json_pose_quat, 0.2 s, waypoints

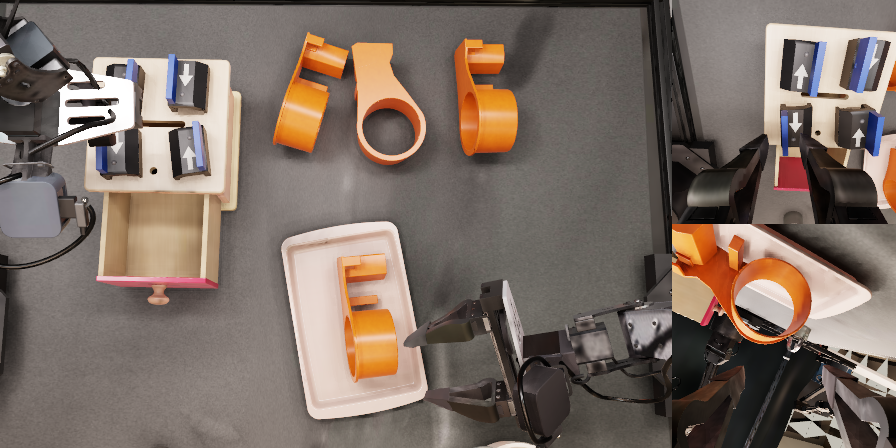R -36 -101 100, -18 92 -36, -85 -32 -41, 62. L 194 235 178, 0 0 -100, 4 -100 0, 28. Camera 0 3 833, 16 -2 -99, 0 -100 2
{"right": {"position": [-0.036, -0.101, 0.100], "rotation": [0.448, -0.738, 0.370, 0.343], "gripper": 0.062}, "left": {"position": [0.194, 0.235, 0.178], "rotation": [0.002, 1.000, 0.022, 0.000], "gripper": 0.028}}

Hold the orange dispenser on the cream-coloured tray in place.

{"right": {"position": [-0.038, -0.092, 0.117], "rotation": [0.425, -0.844, 0.259, 0.201], "gripper": 0.063}, "left": {"position": [0.193, 0.235, 0.178], "rotation": [-0.001, 1.000, 0.023, -0.001]}}
